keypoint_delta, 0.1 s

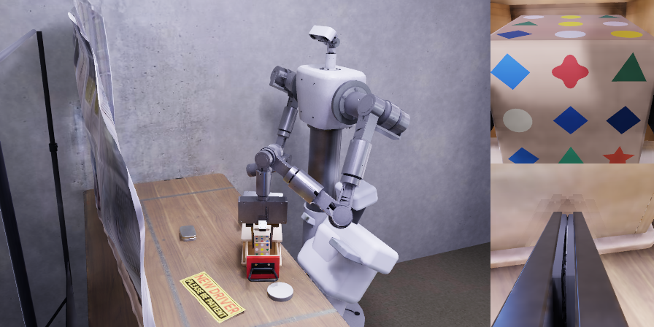R 54 874 1595, -13 58 -80, -99 1 17, 0. L 58 806 1385, -1 100 0, -100 -1 1, 54. Camera 924, 0 34 94, 100 0 0

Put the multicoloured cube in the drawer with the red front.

R500504495500499498500499498 L500536501514500498491499498
